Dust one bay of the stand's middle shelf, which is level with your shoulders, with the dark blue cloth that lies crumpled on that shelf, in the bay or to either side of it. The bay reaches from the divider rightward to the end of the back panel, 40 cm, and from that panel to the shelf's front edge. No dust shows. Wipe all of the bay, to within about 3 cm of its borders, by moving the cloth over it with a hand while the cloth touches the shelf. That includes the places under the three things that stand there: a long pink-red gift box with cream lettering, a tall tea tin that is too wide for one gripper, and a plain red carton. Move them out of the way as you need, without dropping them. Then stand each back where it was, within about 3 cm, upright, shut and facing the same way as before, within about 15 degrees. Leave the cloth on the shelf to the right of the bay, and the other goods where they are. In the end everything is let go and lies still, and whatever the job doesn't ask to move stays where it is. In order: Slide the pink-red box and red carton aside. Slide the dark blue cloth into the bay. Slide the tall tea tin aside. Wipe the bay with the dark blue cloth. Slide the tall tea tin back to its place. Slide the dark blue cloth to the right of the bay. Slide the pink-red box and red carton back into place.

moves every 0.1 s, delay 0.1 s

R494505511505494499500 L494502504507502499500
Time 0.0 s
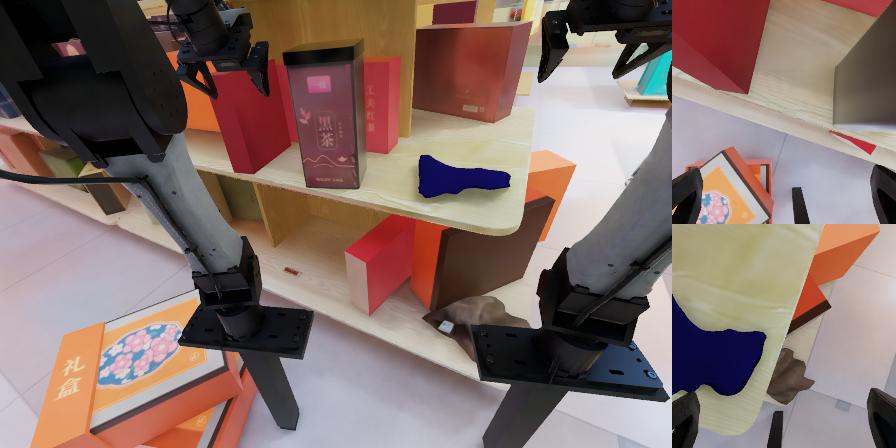C536 R592530371507588547599500485098 L458530391508586550598501482098

R488510521510487499500 L487504509514504498500
R482513527513482500500 L484504509519506496500
R476511526515478500500 L488501506522510495500
R473509527516477501500 L492500506522513495500
R472510526516476502500 L495500507522514495500
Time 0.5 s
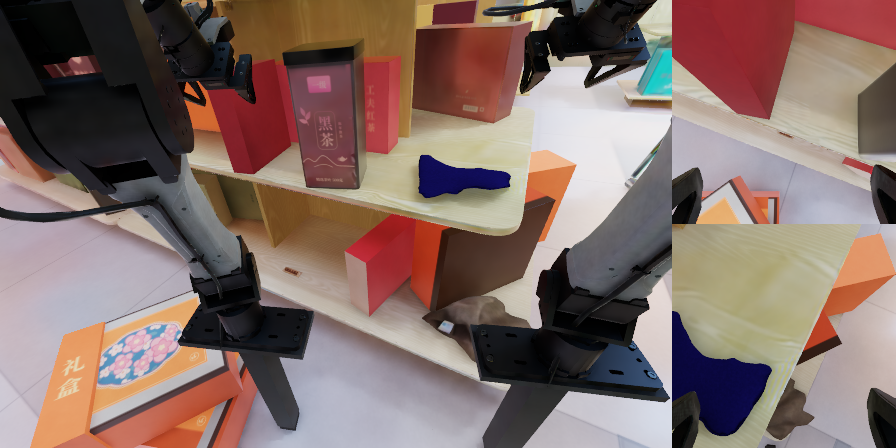C536 R590536382502580560600499499098 L449534396509574567599502485098

R471510526515475503500 L496500508522515494500
R470510526515475504500 L497500508523515493500
R469509527515474505500 L498499507524515493500
R469512527515474506500 L499498507523516493500
R467513528513474507500 L499497506523516492500
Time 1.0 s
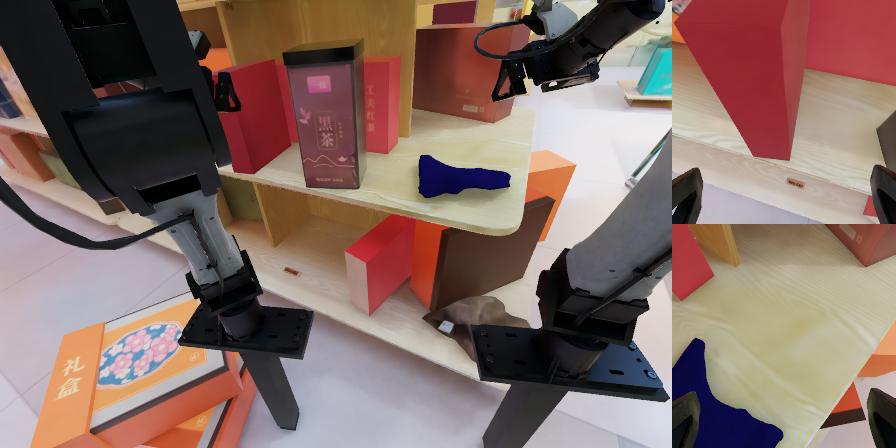C536 R584540394483565574597497525098 L440537401518551584598501478098

R464513528511473507500 L499497506523515492500
R461507529509473507500 L499500506522515490500
R459504529508473507500 L499503505520515488500
R468498521507480506500 L503504501512512488500
R469485523509481505500 L504505500509512487500
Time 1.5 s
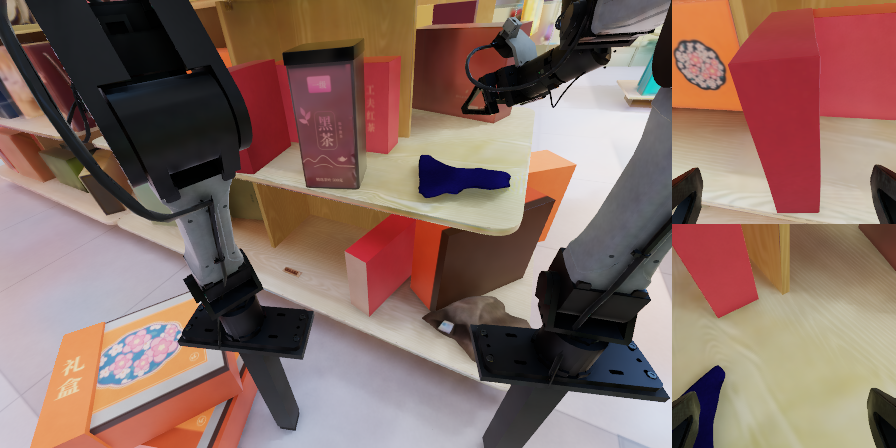C536 R573549407456555571586501551098 L433537406530520593595507468098

R467477526510480504500 L500501502512511489500
R468478527509480503500 L498504502509509488500
R467482526507480503500 L503509498501508487500
R466482525506480503500 L506506496497506489500
R465481525507481503500 L506501496499504494500
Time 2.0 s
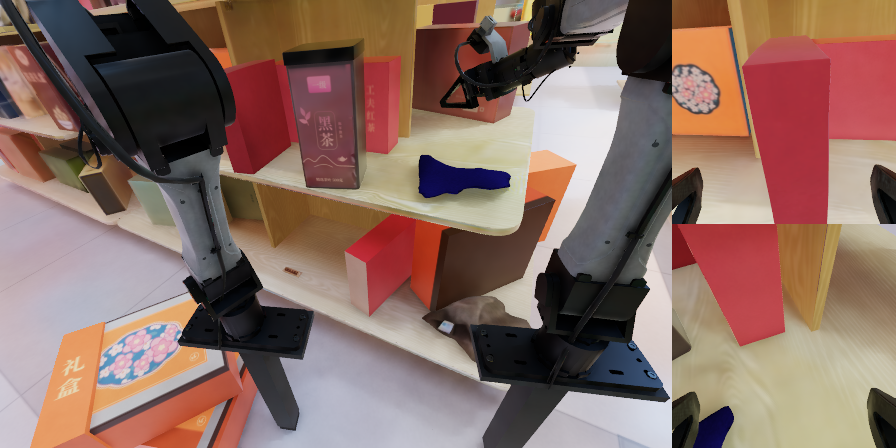C536 R564546416441549564574502567098 L431538408538504593592505462098

R474484517506485503500 L504499497500503497500
R478486513505487503500 L503500497500503498500
R480486512505488503500 L503500497
R479486513505488502500 L502500498
R481488511504489502500
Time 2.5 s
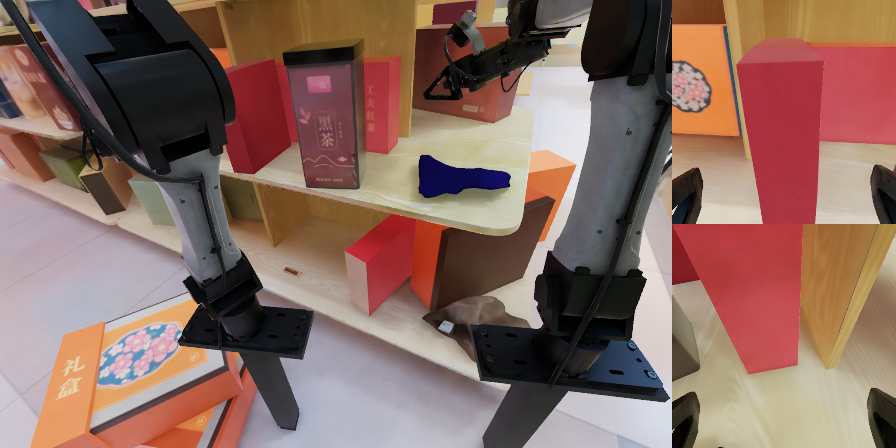C536 R556543424430546555562501578098 L432538407541503591591499459098

R484489509504491502500
R486489508504492502500
R486490506503493502500
R486490507503493502500
R487491506503493502500
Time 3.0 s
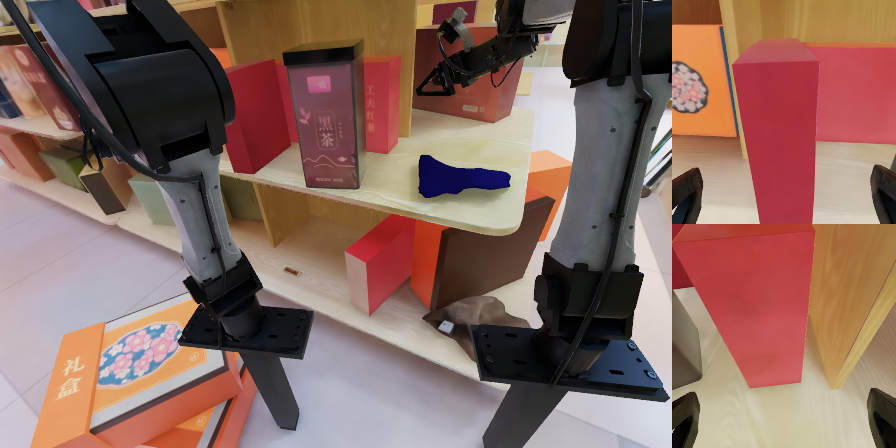C536 R551542428426545550556500583098 L433538407542502591591499458098

R488492506503493502500
R490493503503494502500
R492493502503495502500
R493493501502496502500
R493493501502497502500
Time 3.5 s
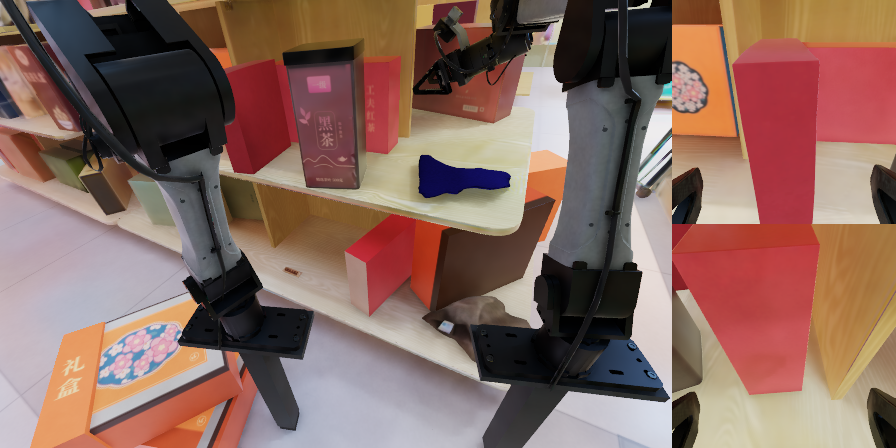C536 R550541430424544547553500585098 L433538407542502591591499458098

R493494501502497502500
R493495501502497502500
R494495501502497502500
R497496501
R499498501
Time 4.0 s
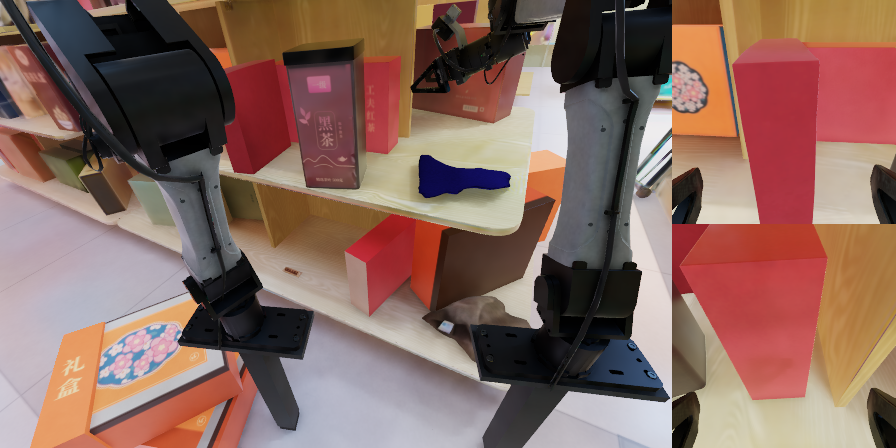C536 R548540430422543546551500586098 L433538407542502591591499458098

hold
hold
hold
hold
R491502502 L504510510500499501492
R481504504 L509520519500499501492
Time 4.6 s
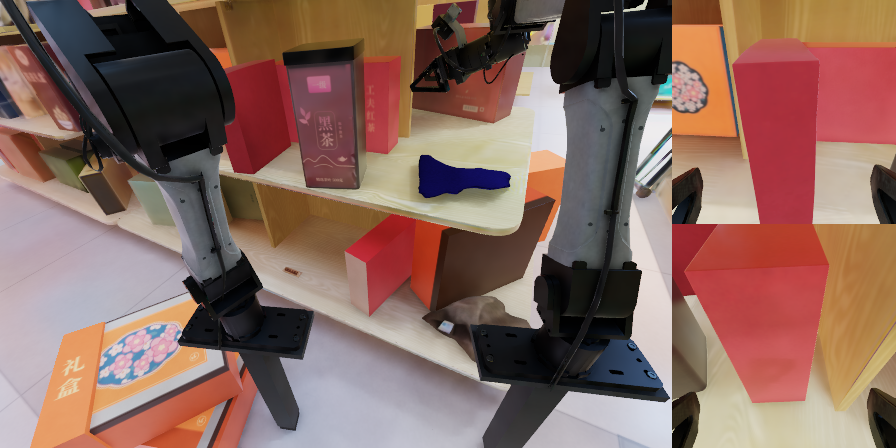C536 R548539430421541546550498587098 L433538407542502591591500458096

R474508505 L512526527
R473513505494502500500 L514525530498499498500
R476517508492504500500 L512520531498498498500
R479518511492505500500 L512518531498497498500
R488517509492505500500 L507512522498497499500
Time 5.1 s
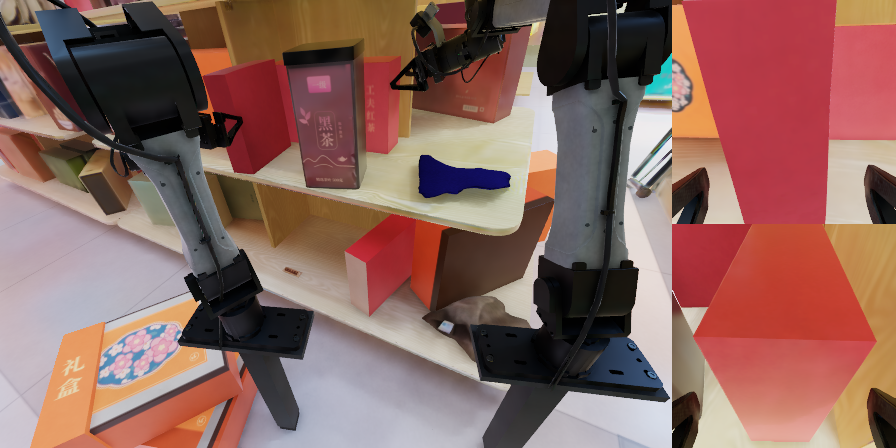C536 R536538433419539545546494589098 L438547417544502590590501456091

R491513509493505500500 L506508520499497499500
R492507510495505499500 L506505519
R490504511497505499500 L508505520
R492502509498504499500 L505502517
R494502508498504499500 L503497512
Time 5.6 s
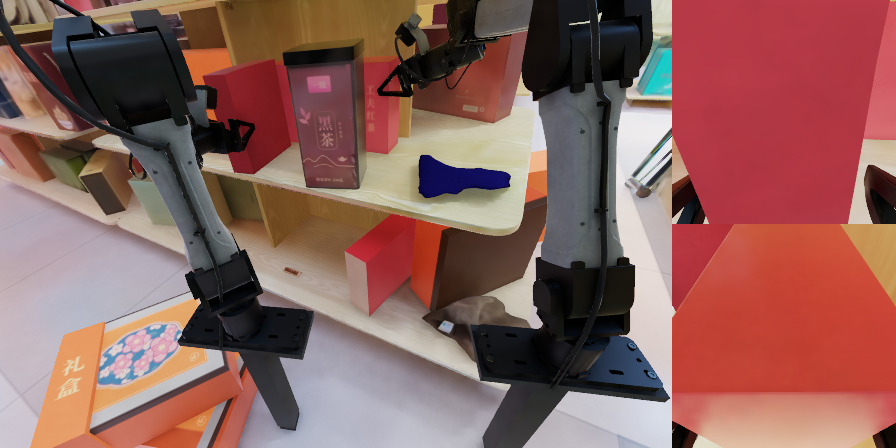C536 R530541436420540544547497588098 L441553423543504590590499457091

R496502508498504499500 L501492509
R495503508498504499500 L501490507503499501500
R495503508498504500500 L502490507
R495503508497504500500 L502491507
R495503507497504499500 L502493506
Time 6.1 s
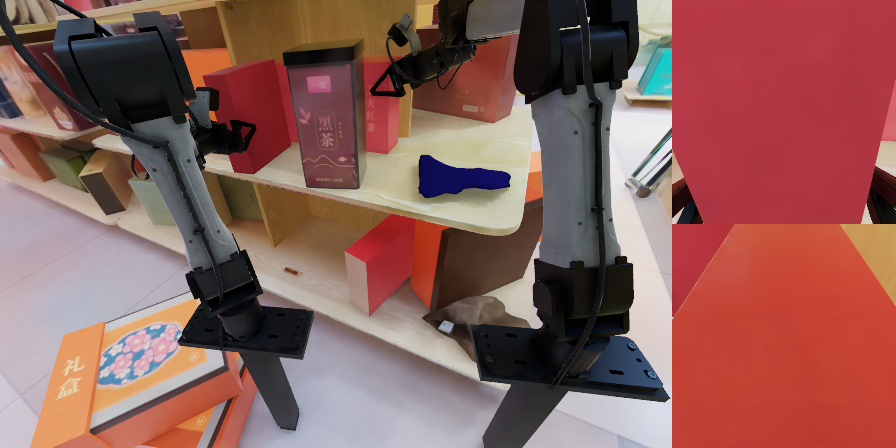C536 R526541438420540544547497588098 L441554424541504591591498459091

R497503506497504499500 L501492505
R499503504497503499500 L500492504
R502503503497503499500 L500494503
R503504503497503499500 L500497501
R503504502497503499500
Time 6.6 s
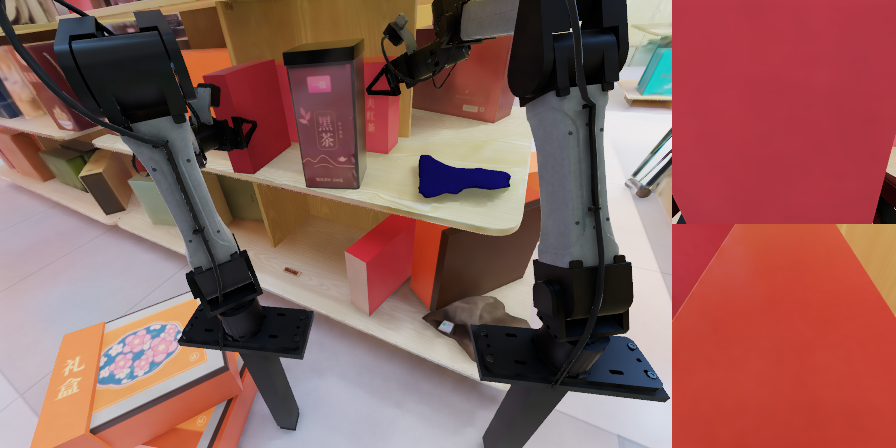C536 R524541439420540545547497588098 L441552426541503591591499459091

R503504502497503499500
R503503502498503499500
R502502502
R502502501
hold
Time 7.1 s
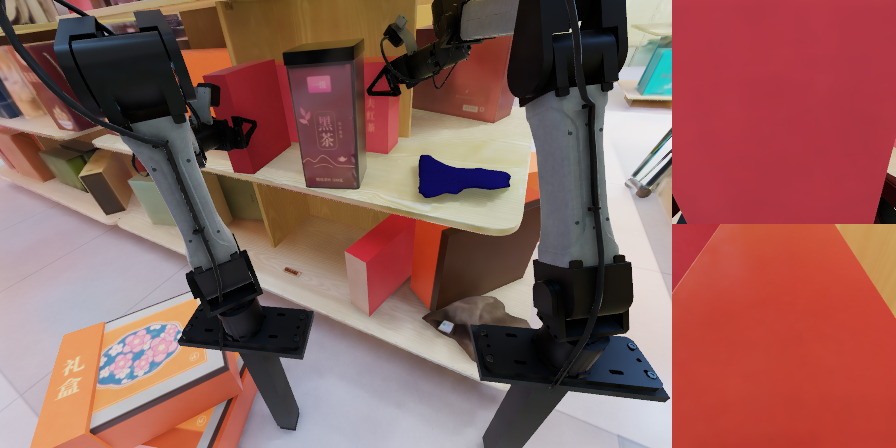C536 R525542440421542546550498587098 L441552426541503591591500459091

hold
hold
R500501499500500500460 L500500500500500500460
R500500499500500500460 L500500500500500500460
R500501499500500500460 L500500500500500500460
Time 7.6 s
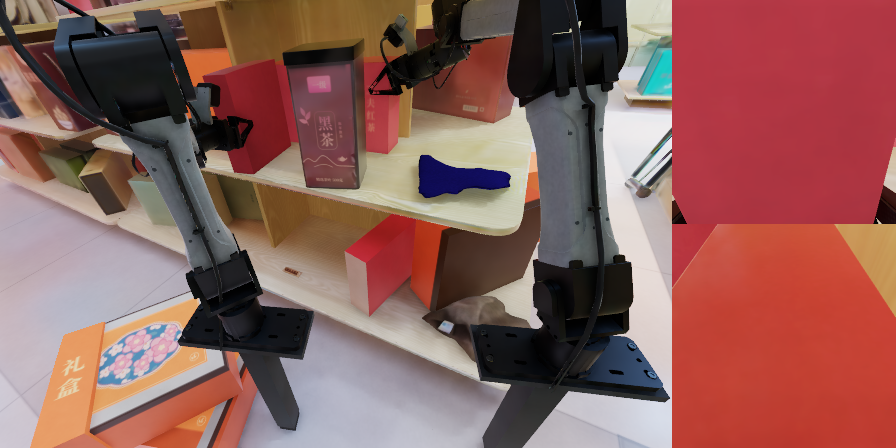C536 R525542440422542546550498587079 L441552426541502591591500459063

R500501499500500500460 L500500500499500500460
R500501499500500500460 L499500500500500500460
L500500500500500500460
L500500500499500500460
L500500500500500500460
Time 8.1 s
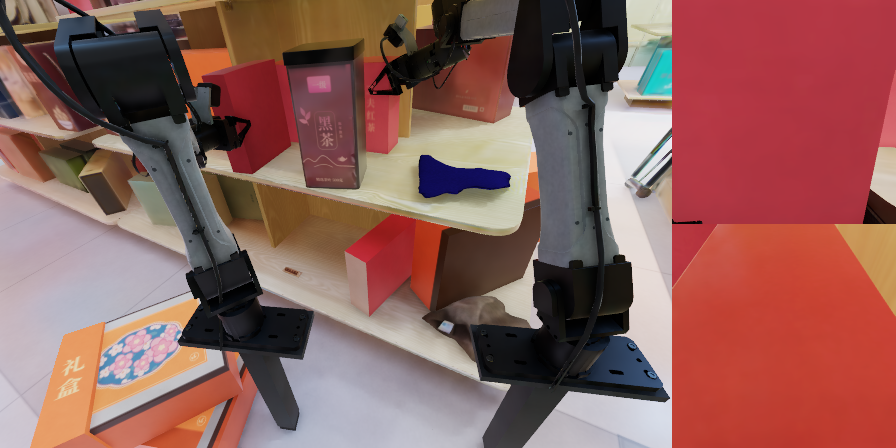C536 R525542440422542546550498587079 L441552426541502591591500459054

R513501492 L499491498
R527500485499501500490 L498483496
R529500482 L498479495
R539498479 L497472493
R545498478 L497465492503500502490
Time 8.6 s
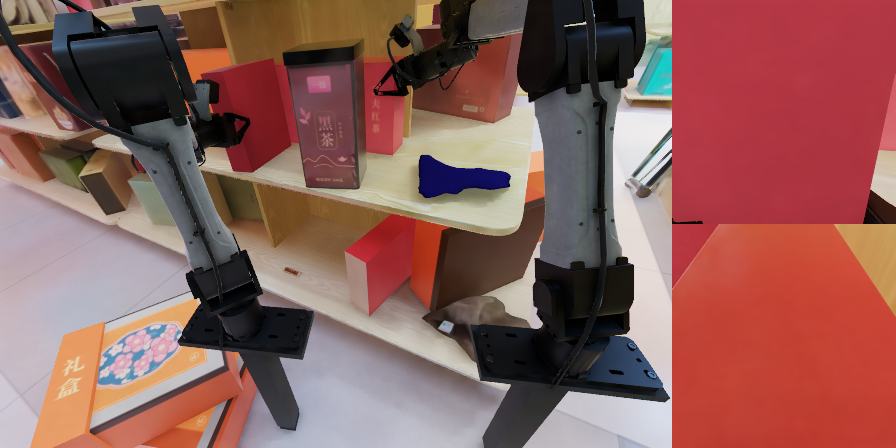C536 R528542437421541546550498587079 L441551426541505591591497459053

R543497480500502500490 L497463492505500503490
R545497481500503500490 L495459491507500504490
R546497480500503499490 L495457489508500505490
R543496482500503499490 L495457489508501505490
R545495481501504499490 L494460485509501506490
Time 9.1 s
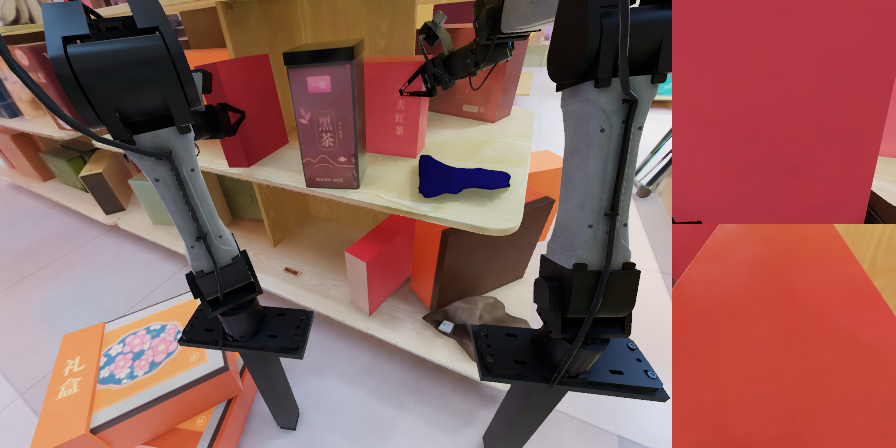C536 R543542429421541545549500587079 L440546424539508592592492461054

R546495479501504498490 L492464481509500506490
R542495480501503498490 L493469481508500506490
R543494480502503498490 L493473478508500506490
R544494479503503498490 L493478476507500505490
R540493481503503498490 L494483476506500505490
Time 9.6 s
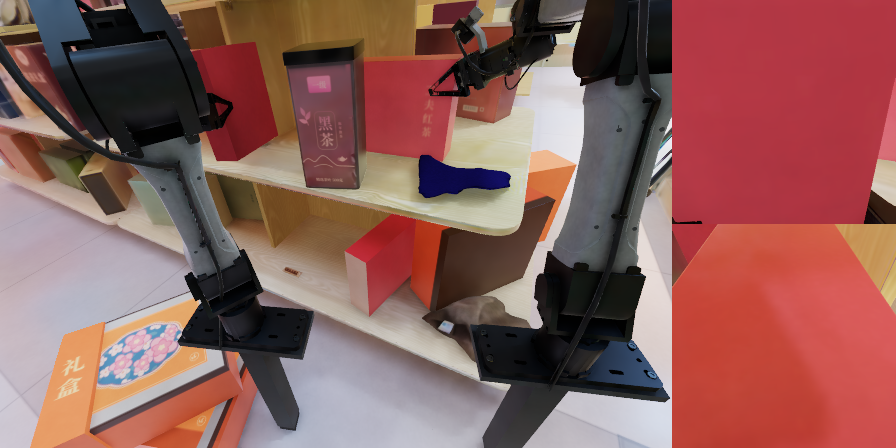C536 R557541422421542546551502586079 L435540420535506593594494465054

R541493479504503498490 L493488478504499504490
R542493476504504497490 L491494480503498503490
R538492478504503497490 L491496483503498503490
R538493476505504497490 L488496490503496503490
R538492474505504497490 L484494496503494504490
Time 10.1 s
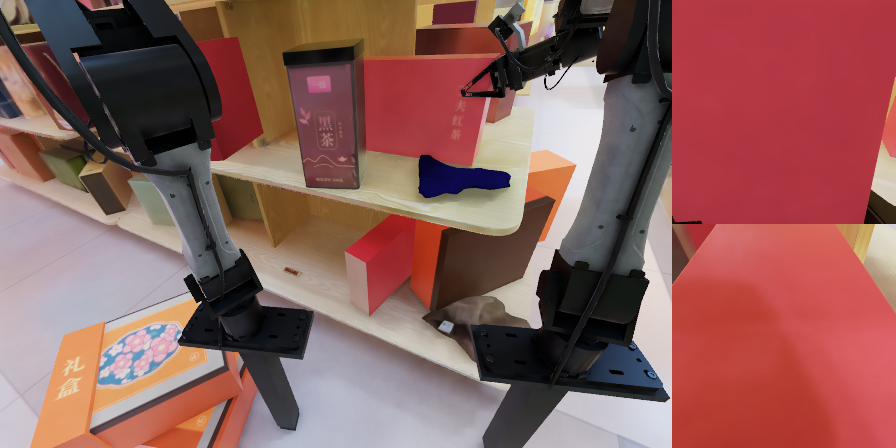C536 R571541413423542548554504584079 L429537415529505595596495471054

R534492475505504497490 L484494499503494504490
R535492472505505496490 L475493506503490504490
R534493470505505496490 L468492514503487504490
R530493471504505496490 L468489515504487504490
R531493470505505496490 L466484518505486505490
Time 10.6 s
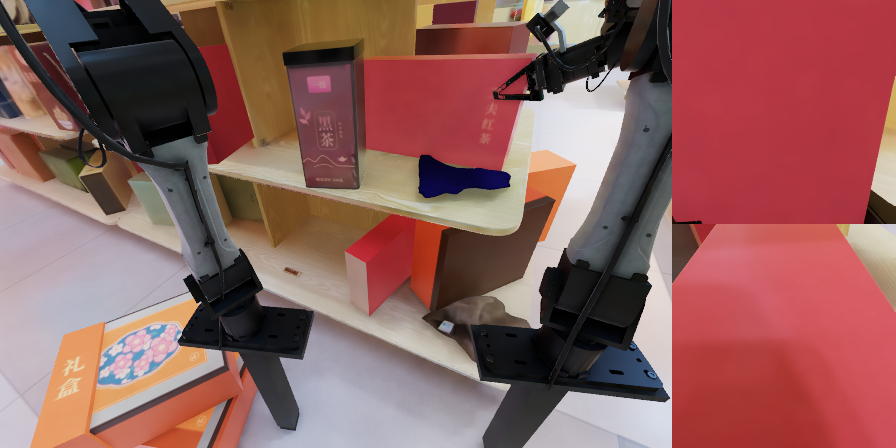C536 R583541404426542552559504581079 L422540417521507598598495479054

R532493468505505497490 L468481520505487505490
R529493470505505497490 L471481518505488504490
R529493470505507496490 L475482521505489504490
R529493468505508496490 L479483524505491504490
R526492470504508496490 L483482523505493504490
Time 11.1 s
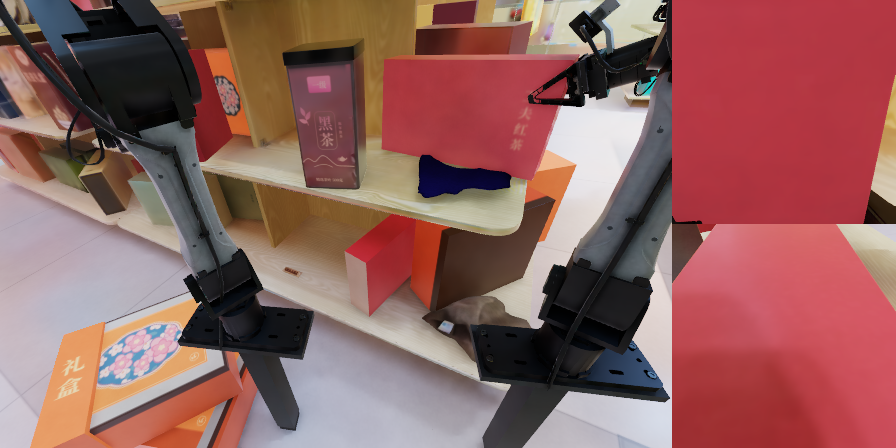C536 R594542393430542558565503576079 L410541425505508600600496495054

R528492475504511496490 L483483526505493504490
R529492481504515497490 L484482531506493504490
R527492490503519498490 L483482536506493504490
R525492497501523500490 L483483537506492503490
R513492500499525503490 L483484534506492504490
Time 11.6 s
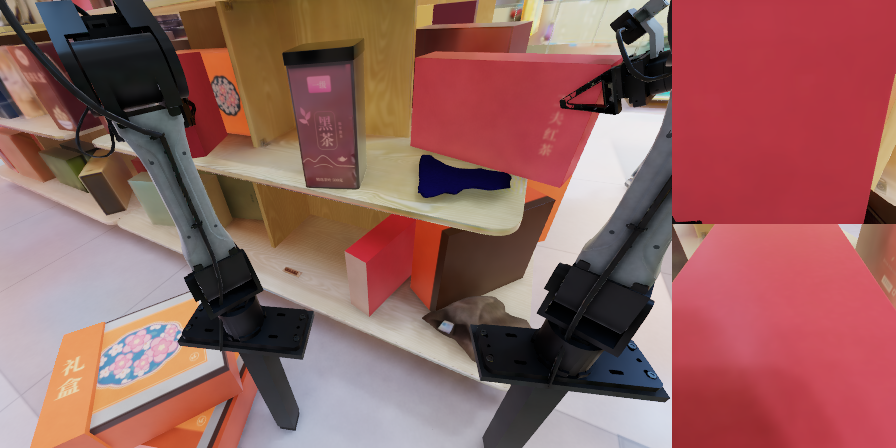C536 R605542386443542571577498563079 L405543437498509600600497502054

R504494499498525503490 L483484532506492504490
R499495497497524504490 L486488524506494504490
R496497497497524504490 L489492517506495504490
R496498498497523504490 L493496509506497503490
R496499498496522504490 L496496505506498503490
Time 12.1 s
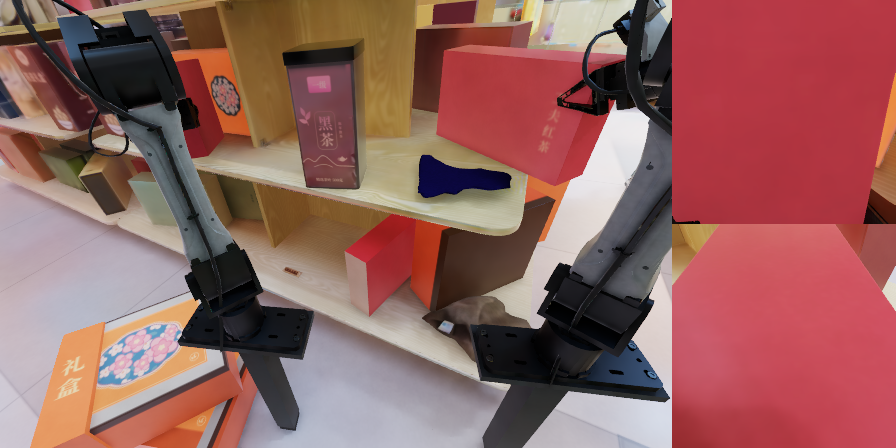C536 R606542386467540586593496537079 L400548448491509599600498509055

R498500499496519504490 L498495503506499503490
R501500499497514503490 L500494501505499502490
R503500499498513502490 L502499500503500501490
R504500498498512501490 L502503499
R504500498498512501490 L502505499
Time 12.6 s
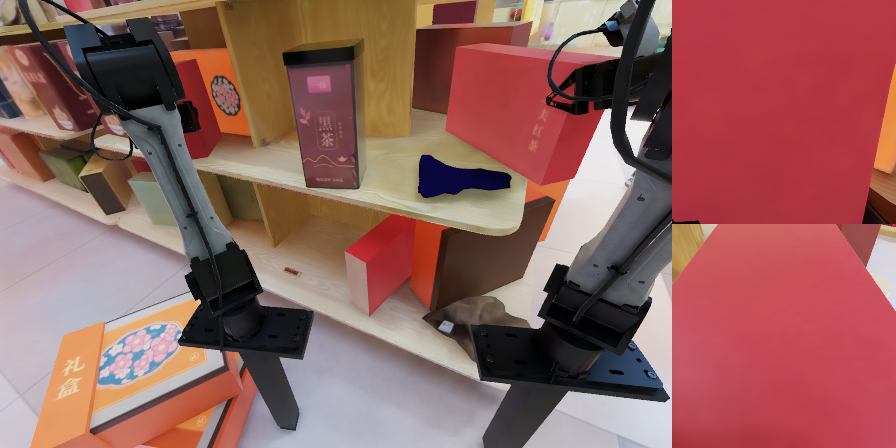C536 R603542386480541589597499522079 L399549449490505599599499510055

R505501498498512501490 L502507498
R505501498498513501490 L503508498
R505502498498513501490 L503507498
R507502497498511501490 L503504498
R508502497498509501490 L502503498
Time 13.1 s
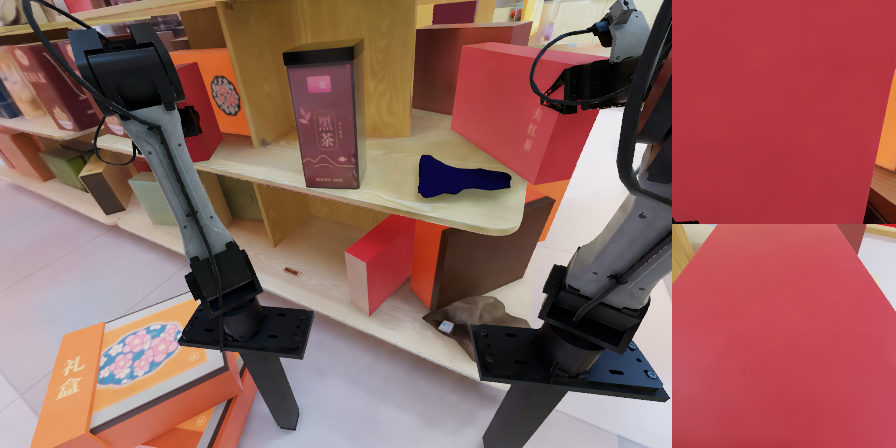C536 R602542387487541590599499514079 L399551449490504599599500510056

R508502497498507500490 L503503497
R508502497498506500490 L503503497
R508502497499506500490 L503503497
R507502497499506500490 L503503498
R506502497499505499490 L502502498
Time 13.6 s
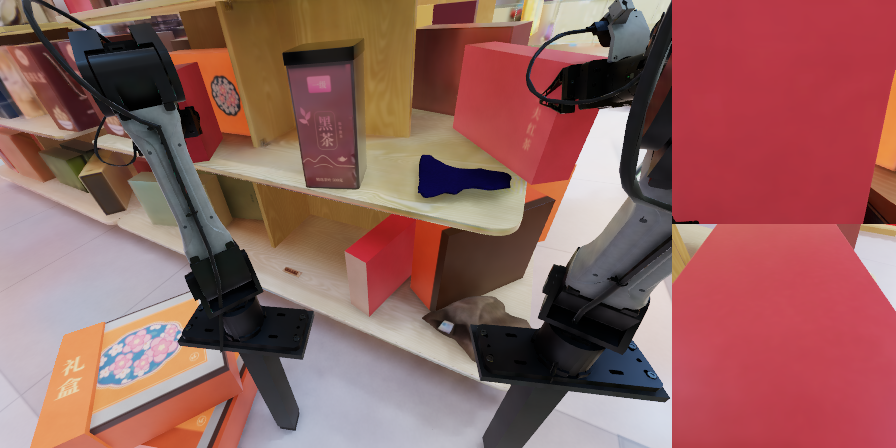C536 R602542387490541591599500511079 L399552449489503599599500511056

R506502498499503499490 L502502499
R505502499 L501502499
R504502500
R504502500
R504502500
R504502500
R504502500
R504502500
R504502500
R504502500
R504502500
R503502500499501499520 L500501500500500500540
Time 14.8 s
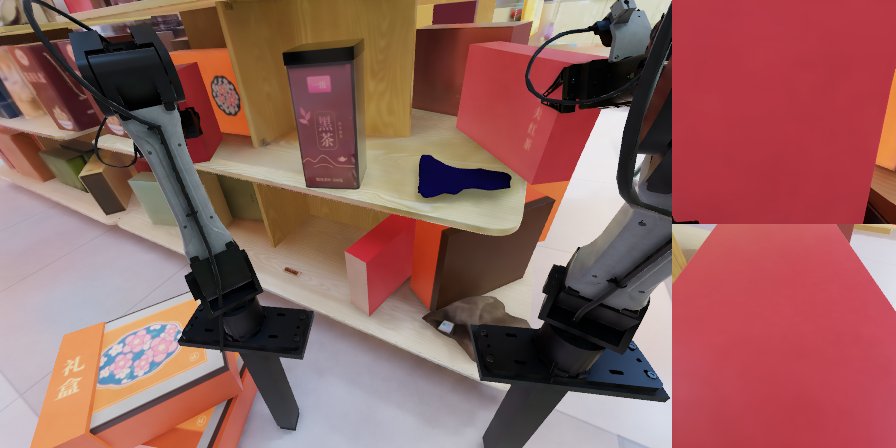C536 R602542386491541591600501509079 L399552449489503599599500511056

R503501500499501499520 L500500500500500500540
R502501500499501499517 L500500500500500500534
R492497502501496501500 L500500500500500500505
R488495503502494502500
R488494503502494502500
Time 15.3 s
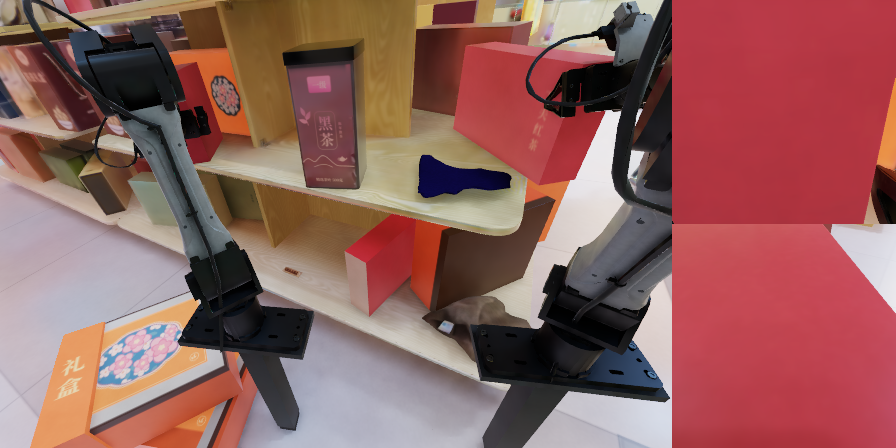C536 R606544385499544590600498503097 L399552449489503599599500511098

R489494503502495502500
R491494502502496502500
R493494492503496501500 L502496485
R493494482502496501500 L503493471
R493494477502497501500 L503486466
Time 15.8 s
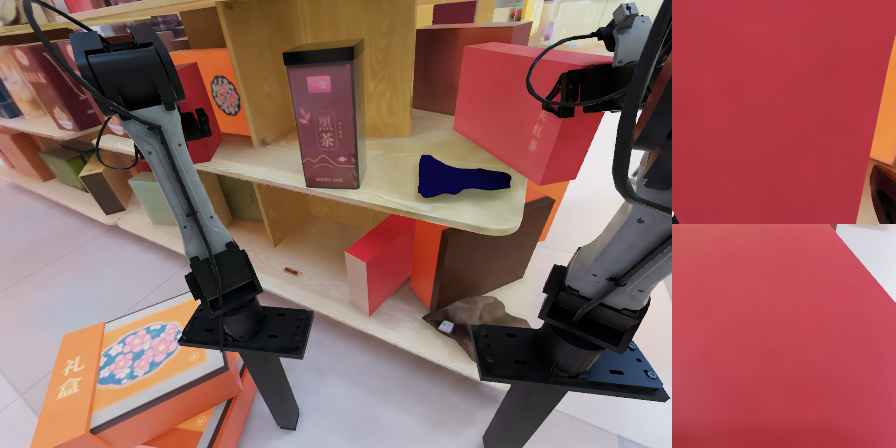C536 R605544385496545589600500504097 L400554447489505599599499511098

R493494474503497499500 L501474462503500502500
R493497472503497499500 L500473458503500502500
R493499474502496500500 L501479461
R492499474502496499500 L508485462499504501460
R491498473502495499500 L515491462497506501460
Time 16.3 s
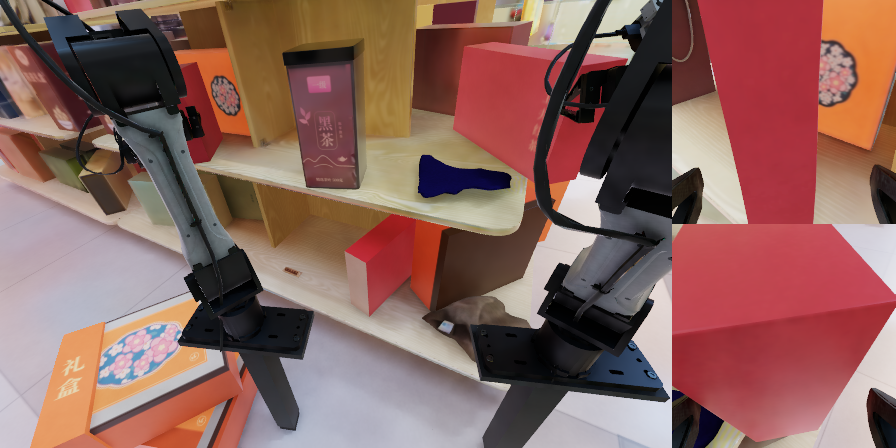C536 R605543374497545589600501503097 L402548432488503599599499512087

R491498477503495498500 L516492467498507501460
R485498485503494497462 L523493472497510503460
R479500490501493498462 L530499475495513503460
R475503490499493499482 L536502474494515503473
R473504494498492499500 L538500474494516504490
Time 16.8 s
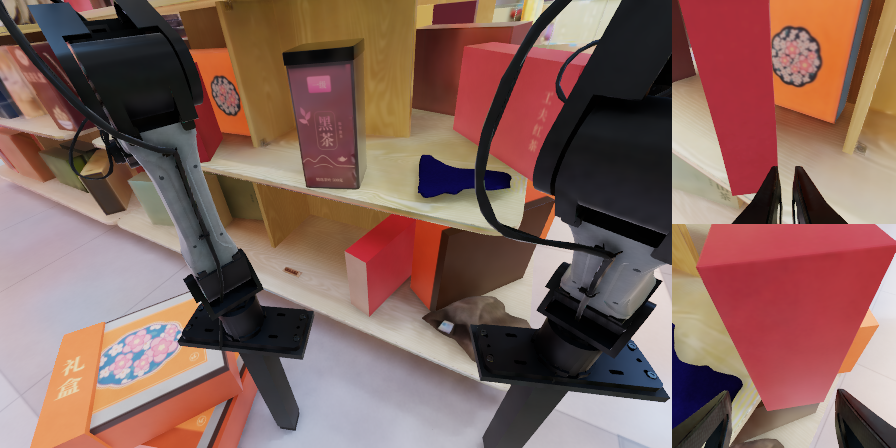C536 R602543366495546589600501506061 L411548420498511599600496502005

R469505497497492499500 L539500474495516505500
R466507499496492499500 L539500474496517506500
R478506499497495499500 L527499482498513506500
R480508499496496499500 L528500484499513506500
R478510499495496500500 L533505483497515505500
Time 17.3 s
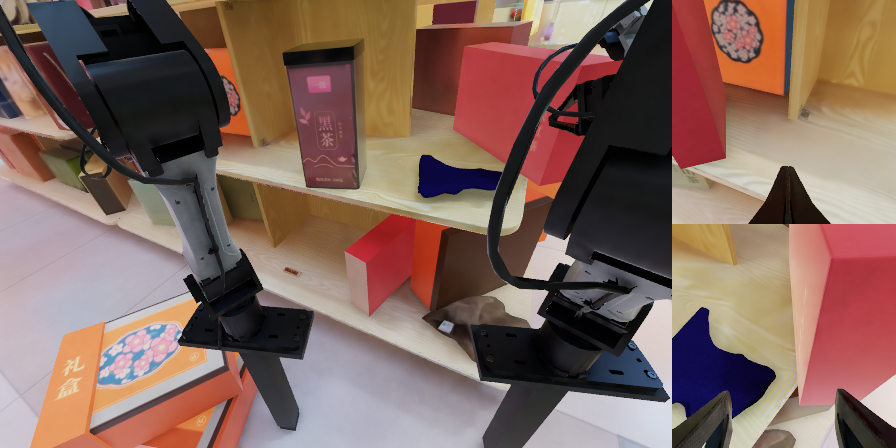C536 R591544366487549586599498516061 L425550411516520597599496485000

R473512499493496500500 L539507480497517504500
R482510498495498501500 L530501487500513505500
R484510499495499501500 L532503489501514505500
R482512500495498501500 L537508489500516504500
R478513501494496501500 L544513488499518503500
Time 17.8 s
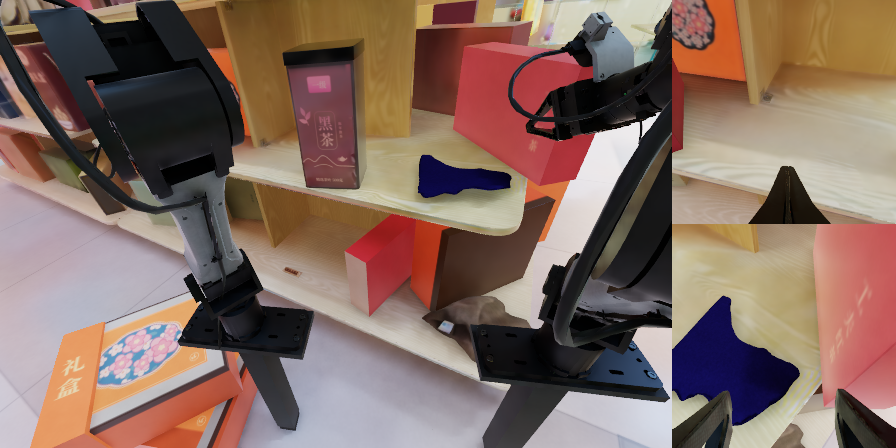C536 R584545366482554583597496523061 L435552406527525593596497472000

R486511500495499501500 L532507491500514503500
R488510501496499501500 L532508493501514503500
R486512502495498501500 L536511495501515502500
R483513503495496500500 L543516494501517502500
R489511503496498500500 L530509496502513501500
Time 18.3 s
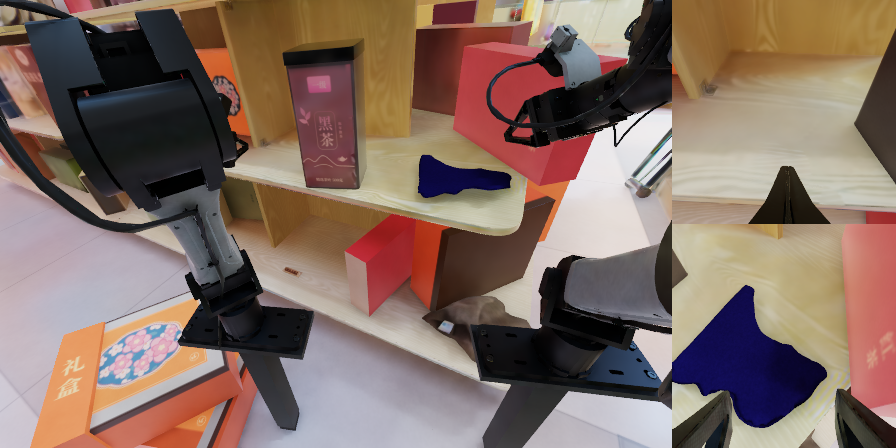C536 R575549367476559577595497531060 L451559403545529584588497453000

R490513504496498500500 L529508502502512501500
R489514505496497500500 L532511508502513501500
R486515506495495500500 L538519510499514500500
R485515507495495500500 L536523513497512499500
R485515507496495500500 L533522517498510499500
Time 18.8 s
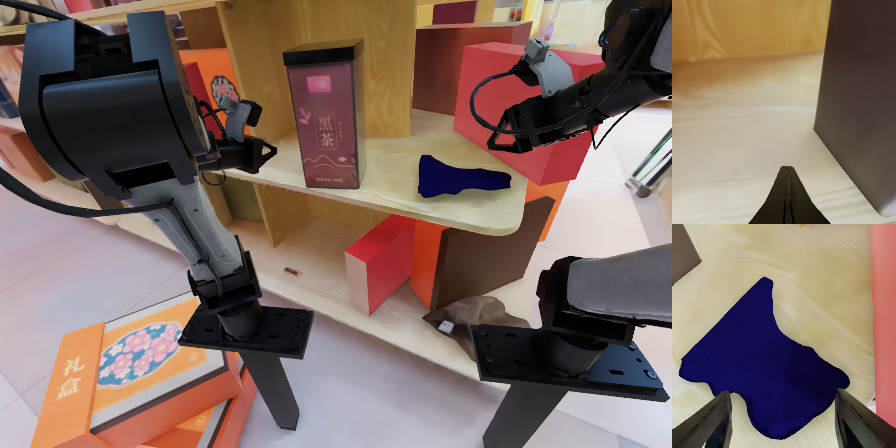C536 R570553369471563572592497539060 L466564405560528575578501437000

R487513506496496499500 L529521519497508499500
R490512503496498500500 L521519515496505499500
R488512505496497499500 L510511509497502500500
R486512506497496499500 L501501507
R486513506496495499500 L498497506
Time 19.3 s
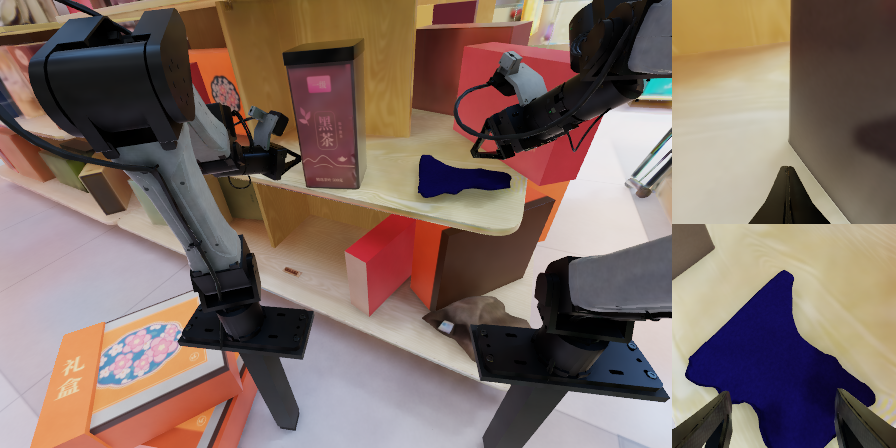C536 R564557372467567567589498546060 L476571410568529567570500429000

R492510503497498500500 L498497505
R493508503498498500500 L499497505
R492505503499498500500 L499497505
R491507503499497500500 L499497505
R492506503499498499500 L499496505
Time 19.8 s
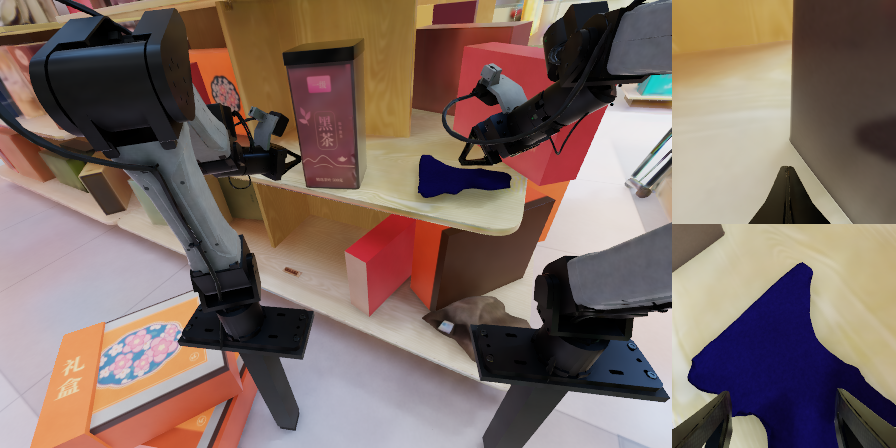C536 R561561374465571561586499551060 L476571410568529568571500429000

R492506503499498499500 L499496504
R492507502498498500500 L500498502
R494505502499498500500
R496503501
R497501501
